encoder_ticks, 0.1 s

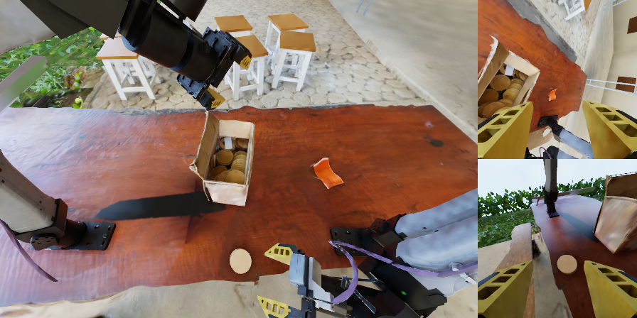R joints 130 78 12 43 52 25, -81 -103 101, 24 94 -24, 96 -27 -10, 67. L joints -66 107 120 -59 -17 -95, 239 -21 315, 54 -49 -68, 35 -60 71, 66. Camera -84 -42 515, 56 0 -83, 2 -100 1
3529,2934,2183,2533,2641,2330,67,1296,3261,3413,1378,1851,970,66

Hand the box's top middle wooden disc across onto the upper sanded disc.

3559,2868,2187,2373,2693,2374,68,1296,3261,3413,1378,1851,970,66
